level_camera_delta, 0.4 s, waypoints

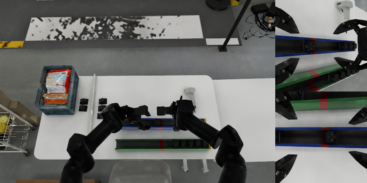R 212 1295 426, 0 100 0, 0 0 100, 94. L 57 1288 428, 62 79 3, 0 4 -100, 71. Camera 1362, -1 90 45, 100 1 0

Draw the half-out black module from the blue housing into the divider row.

R557526498500501500499 L559500498503500500501
